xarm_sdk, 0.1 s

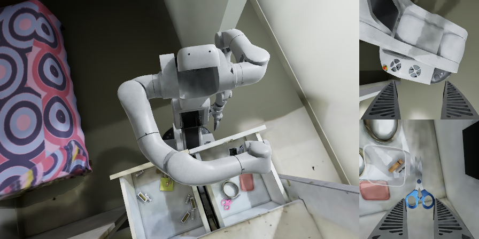R 39 269 93, 3 26 -97, -99 10 -1, 70. L -214 184 -268, 37 -15 -92, -90 -31 -31, 119. Base. Camera 20 -102 1055, -23 3 -97, 14 99 0
right.set_servo_cartesian([38.7, 268.8, 93.1, -179.5, 14.9, -95.9])
right.set_gripper_position(492)
left.set_servo_cartesian([-214.0, 184.4, -268.3, -161.1, -14.2, -76.0])
left.set_gripper_position(840)
base.move(0.0, 0.0, 0.0)

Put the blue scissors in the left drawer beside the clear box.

right.set_servo_cartesian([34.5, 269.4, 67.4, -180.0, 14.5, -94.5])
right.set_gripper_position(206)
left.set_servo_cartesian([-214.3, 184.5, -268.3, -161.1, -14.2, -76.1])
base.move(-0.1, -0.3, 0.0)
